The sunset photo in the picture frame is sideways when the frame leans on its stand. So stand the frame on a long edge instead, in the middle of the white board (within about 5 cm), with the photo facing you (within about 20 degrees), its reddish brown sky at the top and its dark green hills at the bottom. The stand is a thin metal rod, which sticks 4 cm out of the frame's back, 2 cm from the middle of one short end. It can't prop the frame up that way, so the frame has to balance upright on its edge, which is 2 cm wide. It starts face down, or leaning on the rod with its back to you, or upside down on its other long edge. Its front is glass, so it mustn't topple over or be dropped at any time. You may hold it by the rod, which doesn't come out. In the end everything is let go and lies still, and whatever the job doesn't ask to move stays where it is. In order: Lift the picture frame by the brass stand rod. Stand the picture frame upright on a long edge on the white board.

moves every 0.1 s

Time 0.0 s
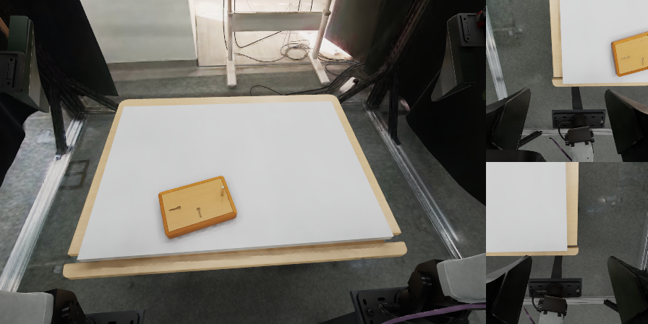C553 R596566336498587550600499504087 L419566323498587549600500503087

R492505499500497500460
R484509498499495499460
R462521496498488499474
R446525494500483498500
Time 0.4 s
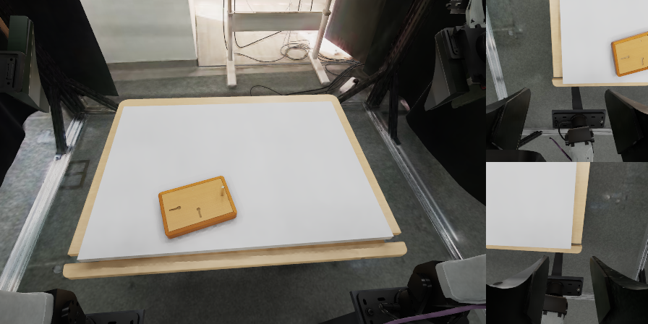C553 R588573335494590544599500515046 L419566323498587549600500503087

R435529492501480498500
R433528494503480498500
R432529497503481498500
R432531499503482499500
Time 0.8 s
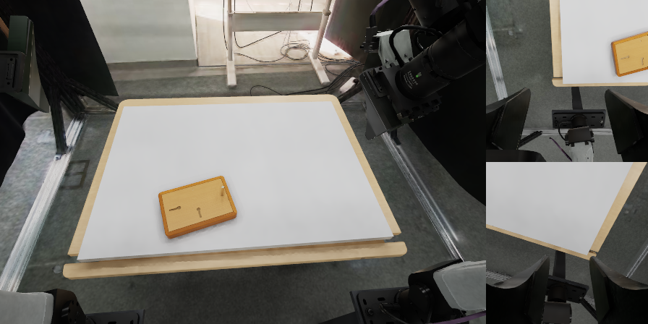C553 R564585330485592537590498543046 L419566323498587549600500503087

R431532500503482499500
R430535502502482499500
R428539503500482499500
R428540502500481499500
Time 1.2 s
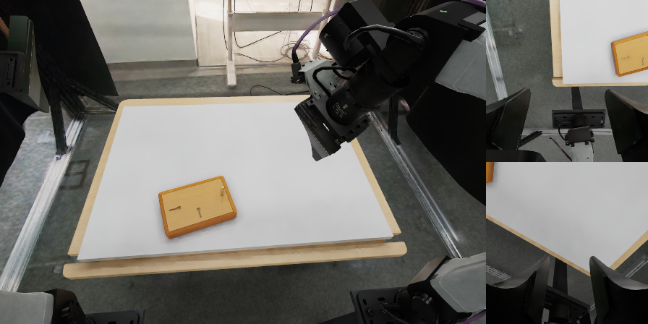C553 R541598328478593530577497564046 L419566323498587549600500503087

R427540501500481500500
R426539499499480500500
R426539498499479500500
R423536499499477501500
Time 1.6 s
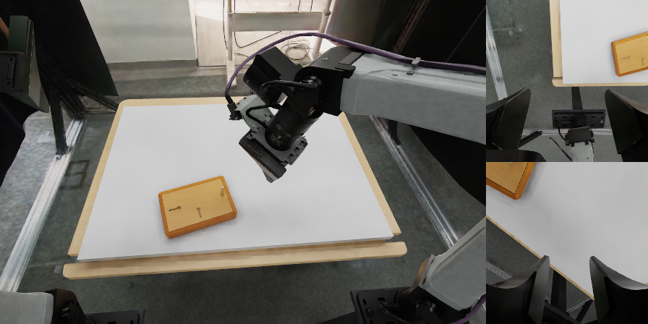C553 R519614326478595520561497579046 L419566323498587549600500503087

R425528500500477503500
R430524499500478504500
R450514498500483503500
R468507498499488503500
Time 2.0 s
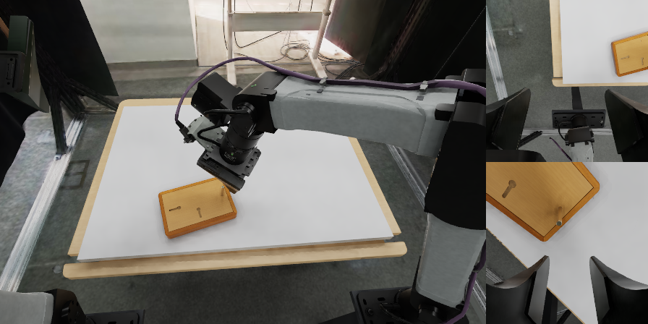C553 R501624326475596515544498590046 L419566323498587549600500503087

R483499499499493503500
R490496500499495503500
R492497499499496502500
R493498499499497502500
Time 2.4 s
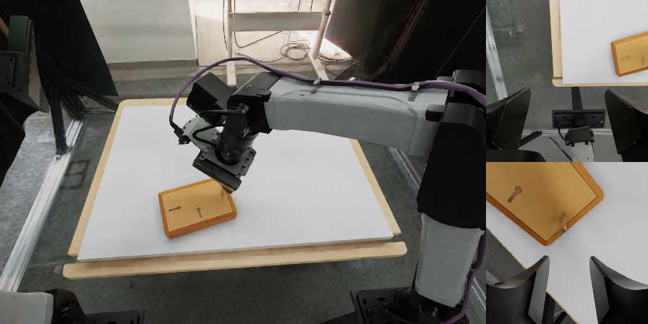C553 R499624326473595514542498591046 L419566323498587549600500503087

R493498499499497502500
R493498499
R494498499
R497499499
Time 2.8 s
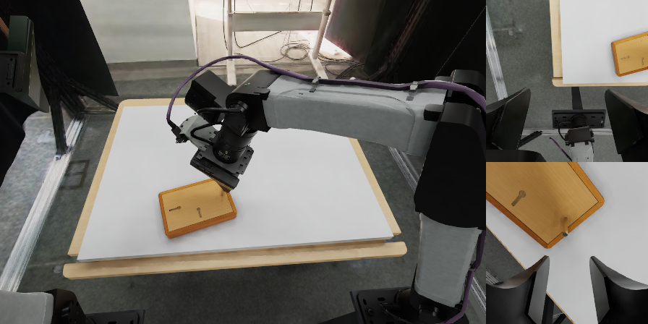C553 R497623326471595513540499592046 L419566323498587549600500503087

R499500498
hold
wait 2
R499505499
R498510499
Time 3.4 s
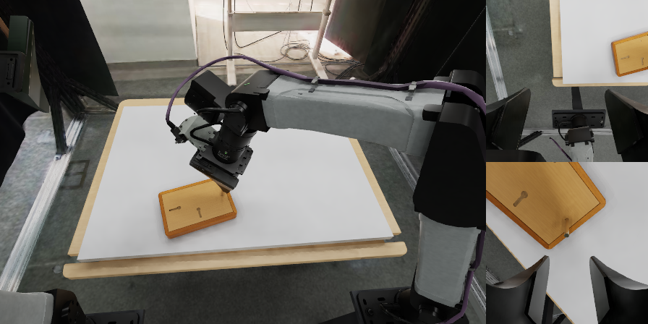C553 R497623326471595512539500592046 L419566323498587549600500503087

R495522500
R491534500
R492539500
R493540499
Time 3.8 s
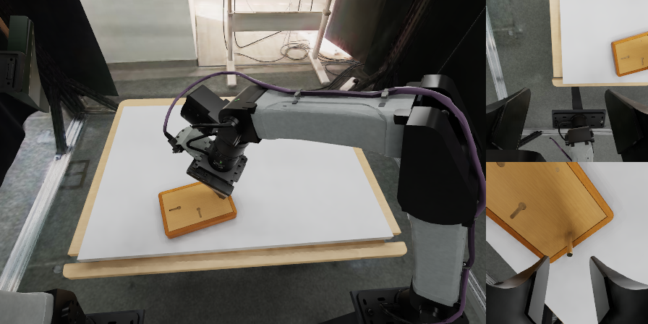C553 R495632326472595511538500592046 L419566323498587549600500503087

R495527500
R497516501
R499508501
R502506500
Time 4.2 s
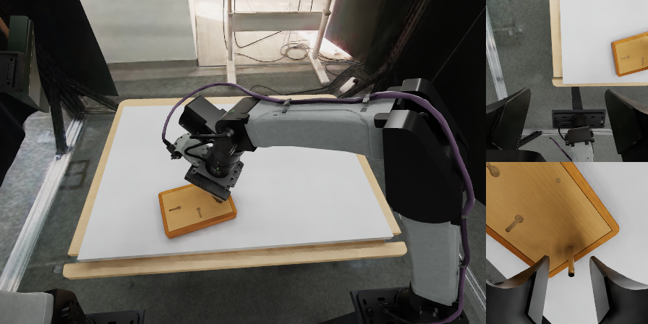C553 R493636326470595512538500593046 L419566323498587549600500503087

R503507499500501499460
R504507498499501499460
R504507498499501499472
R504507498499501499494
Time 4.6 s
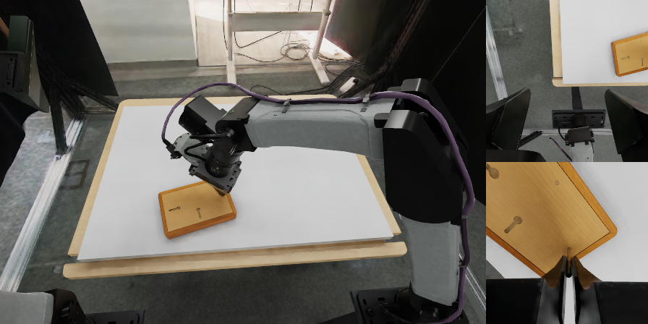C553 R492636326470595512538500593006 L419566323498587549600500503087

R505506498499501499495
R505506498499501498495
R504506498
R504506498
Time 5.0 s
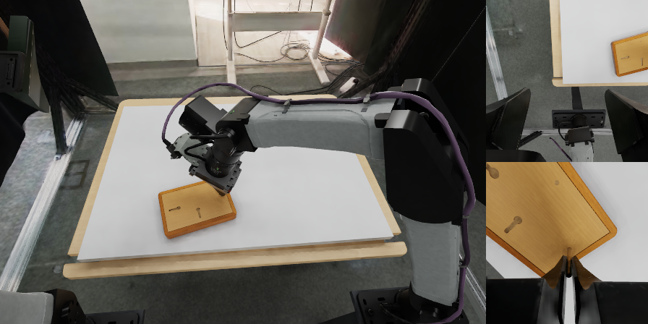C553 R492636326470594513538500593006 L419566323498587549600500503087

R504498499498502499495 L507502498501498495473
R502489500497502500495 L513504496502496491473
R494472507491507507495 L532512490505490478483
R486456515485512514495 L550515485509484466500
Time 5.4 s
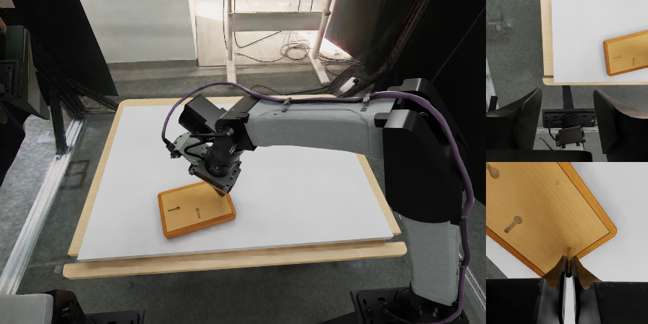C553 R492634326469594510539504592006 L423571320504588547599490509060

R473444526478519524495 L565522481513479456500
R466438534473524531495 L572526485516476451500
R463440532471524534495 L573535493517476449500
R463443525469522534495 L570538501517476449500
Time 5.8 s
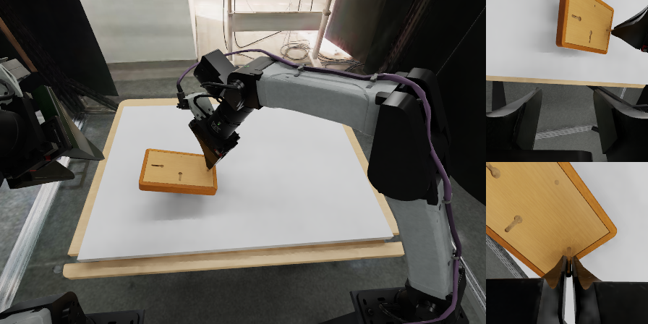C553 R484622339447585501556534575006 L443588309527577558582450529060

R468452513475515528495 L553530524516480458500
R470456508483510523495 L538518543515484466500
R476461505491505518495 L520499552514489478500
R480463505497502515495 L510492547511493486500
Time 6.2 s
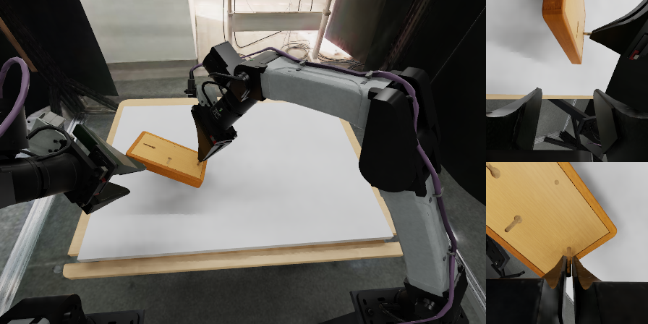C553 R480619340436577493559555559006 L454601316537564567559428536060

R484466506500501513495 L505484533510497492500
R486468508502500511495 L504485519508499495500
R488469508503500511495 L504485509507501496500
R488469508503499511495 L504488505506501497500
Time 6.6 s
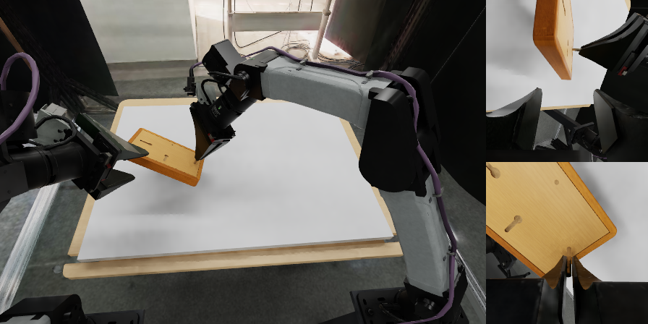C553 R478617340434575493558557558006 L454600322537560571555424535060

R490473507503499509495 L504490503505502497500
R493477506503499507495 L504491502504502497500
R497486504502500504495 L504493501503501498500
R500494501 L503495500
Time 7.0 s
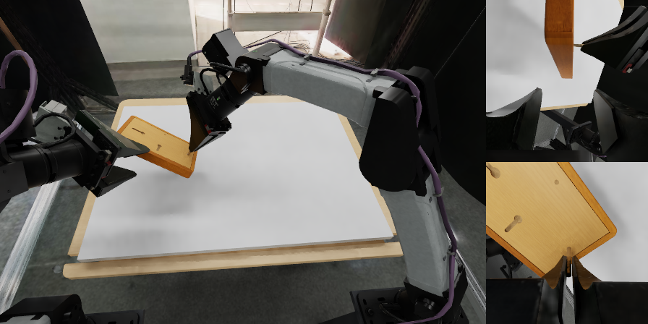C553 R476612342429570493554560559006 L455598322539558572554423533060

R502496500 L501497500
R502497500
R501497500
R501497500
R501497500
R501497500
R501497500
R501497500
R501497500
R501498500
R501498500
R501498500 L500503504
R501498500 L499506508
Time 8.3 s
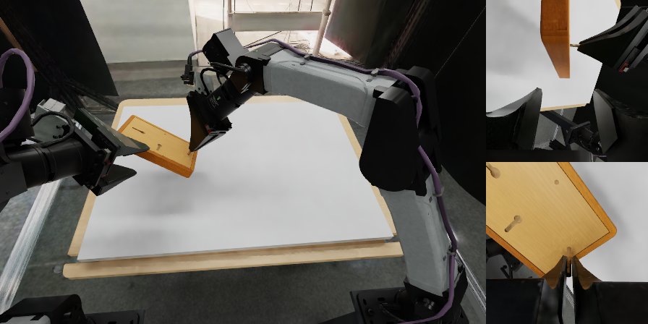C553 R476612342429570493554560559006 L455597323540556573554422531060

R501498500 L499513520498500499500
R501498500 L498520530497500498500
L498520534498500498500
L499517534499500498500
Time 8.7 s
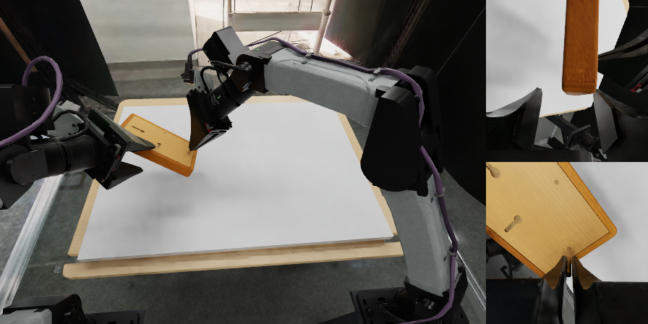C553 R476611342428570494553560559006 L455605330540560569553423536060

L500505525503500498500
L500499518504500498500
L500494512504500499500
L500496508
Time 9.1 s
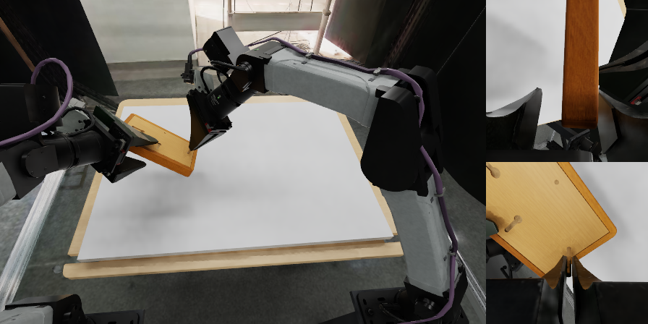C553 R476611342428570494553560559006 L455606334540558571552422534060

L500498505501501499460
L500498504500500499460
L500499504500501499460
L497503502498499501478
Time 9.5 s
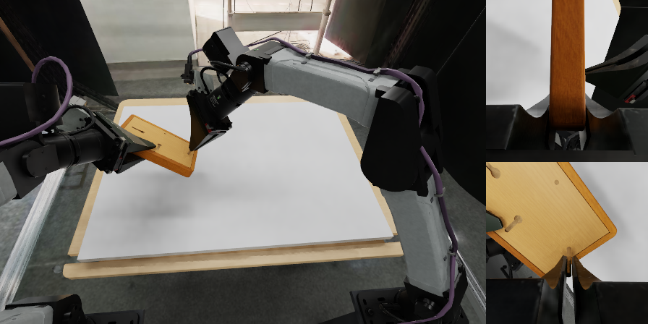C553 R476611342429570494554560559006 L456605335543556571551420532021

L496503502498499501480
L496502502498499502480
L496502501499499502480
L496502500
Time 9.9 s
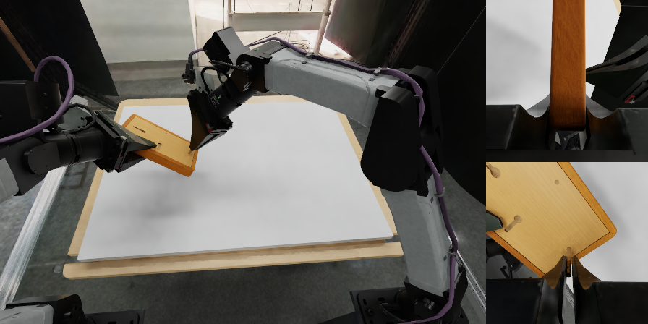C553 R476611342429570494554560559006 L456605336544556570550420533021

L496502499
R499500499500500500530 L496502499
R499500499500500500530 L496502500
R499500499500500500522 L498500500
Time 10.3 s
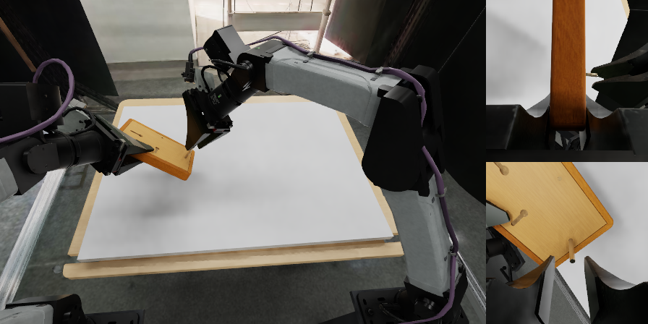C553 R476610343428570495554560559034 L454607335540561569552423537021

R499503499 L503493503503501499490
R500506499 L505490504504502498490
R500506499 L505490504504502497490
R500506499 L505490504504502498490
R505501500 L505490504504502498490
R511495500 L505491504504502498490
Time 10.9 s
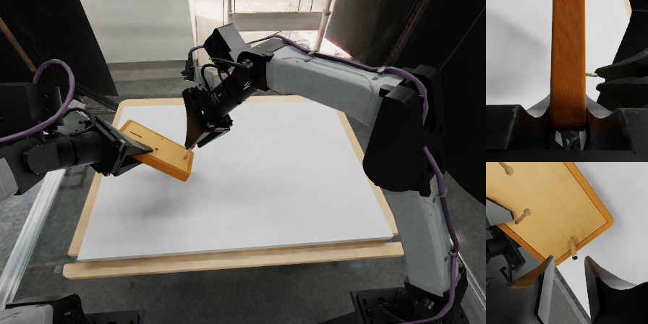C553 R476610343428569495554560560034 L454608335539561569553424537021

R531482500500502499500 L504492503504501498490
R550470500501504497500 L503493503503501498490
R571466497504508494500 L507492505497499496490
R581469494507511491500 L511491508492498493490
